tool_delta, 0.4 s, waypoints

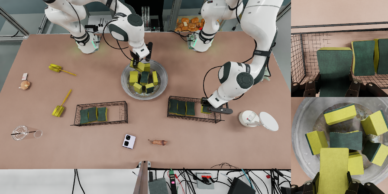R -72 743 519, -4 100 3, -13 2 -99, 52. L 409 806 229, -1 100 -1, -99 0 16, 50. Camera 931, -1 94 34, 100 1 0

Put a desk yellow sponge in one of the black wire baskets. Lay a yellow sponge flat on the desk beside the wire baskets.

R353561508499467506460 L517509499501499495459
